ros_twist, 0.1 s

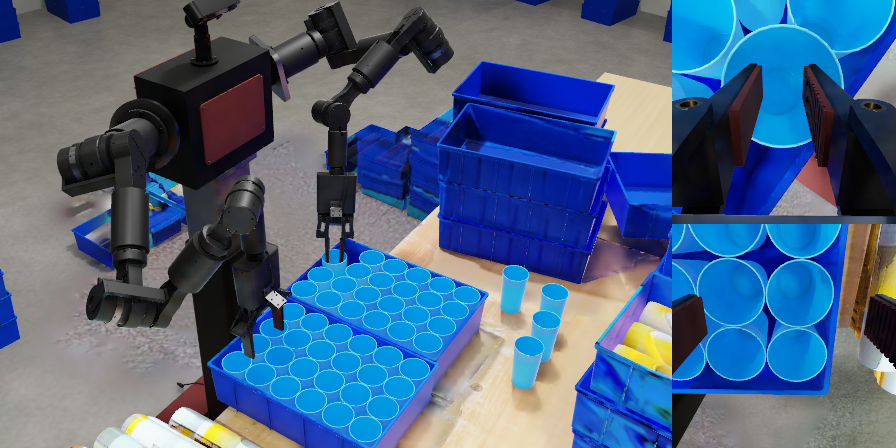R 446 -430 195, 3 1 -100, 2 -100 -1, 86. L 349 -39 118, 18 -31 -94, -82 -58 4, 25. Camera 1207 -1295 1268, -46 68 -56, 83 56 0

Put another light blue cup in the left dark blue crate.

right_twist: {linear: {x: 0.000, y: 0.000, z: 0.000}, angular: {x: 0.00, y: 0.00, z: 0.00}}
right_gripper: {position: 0.086}
left_twist: {linear: {x: 0.000, y: 0.004, z: -0.049}, angular: {x: 0.00, y: 0.00, z: 0.00}}
left_gripper: {position: 0.033}
